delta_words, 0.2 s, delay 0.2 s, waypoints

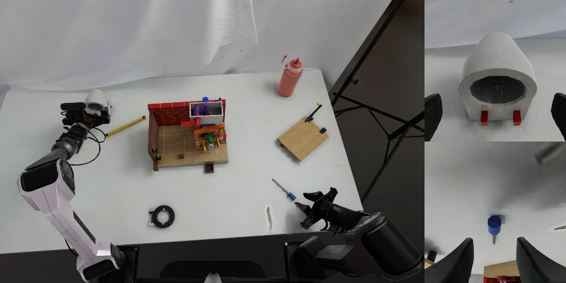R 304 890 191, -45 76 47, -72 0 -69, 39. L -468 852 531, -6 50 86, 100 1 7, 98. Camera 940, -1 91 42, 100 1 0

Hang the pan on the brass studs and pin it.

R left 10 down 16 away 10 ccw 1 open 1 L down 10 away 20 tipaway 0 open 1
